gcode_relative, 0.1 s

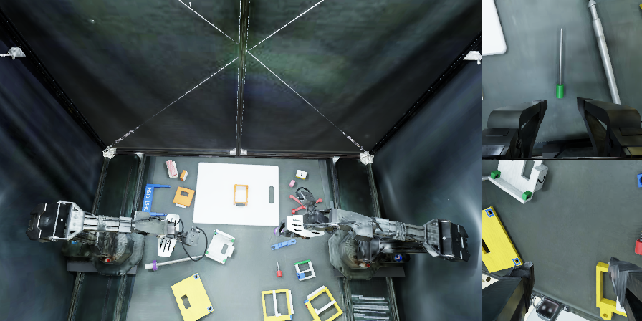R 24 -158 242, -2 52 -85, 0 -85 -52, 46. L 33 256 61, 1 2 -100, -99 14 -1, 38. Camera -177 10 1254, 42 -2 -91, 2 -100 3

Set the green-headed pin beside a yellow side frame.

T1 G91 G1 X-0.5 Y0.0 Z-0.6 A-0.3 B-0.2 C0.1 S46.4
T2 G91 G1 X0.1 Y0.9 Z-9.3 A0.3 B0.1 C0.0 S37.8
